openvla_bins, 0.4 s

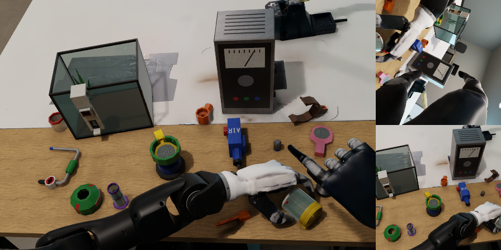R 173 54 582, -54 -27 80, -60 -54 -59, 59, tips -18 65 182, -19 144 190, -26 87 129, -44 91 126, -64 96 121. L 211 155 733, 68 71 18, 71 -70 11, 48, tips 9 88 159, 9 163 163, 19 114 109, 37 109 105, 54 114 103. Camera 710, -14 -63 -76

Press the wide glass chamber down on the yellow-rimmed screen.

128 128 128 128 128 128 188 128 128 128 128 128 128 128 128 128 128 128 128 128 128 128 118 114 113 134 128 131 0 128 128 128 128 128 128 128 128 128 128 128 128 128 128 128
